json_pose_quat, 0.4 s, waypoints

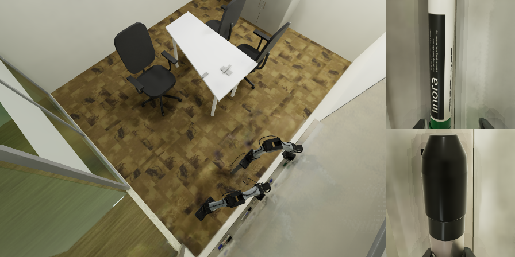R 270 77 31, 41 -2 -91, 91 -3 41, 16. L 274 540 53, 44 -1 -90, 90 1 44, 29. Camera -92 -374 1735, -27 29 -92, 72 69 0
{"right": {"position": [0.270, 0.077, 0.031], "rotation": [0.154, 0.704, 0.678, 0.145], "gripper": 0.016}, "left": {"position": [0.274, 0.540, 0.053], "rotation": [0.166, 0.685, 0.692, 0.156], "gripper": 0.029}}

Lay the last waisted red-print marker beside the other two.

{"right": {"position": [0.256, 0.018, 0.100], "rotation": [0.184, 0.700, 0.667, 0.177], "gripper": 0.011}, "left": {"position": [0.282, 0.554, 0.032], "rotation": [0.187, 0.697, 0.671, 0.172], "gripper": 0.030}}
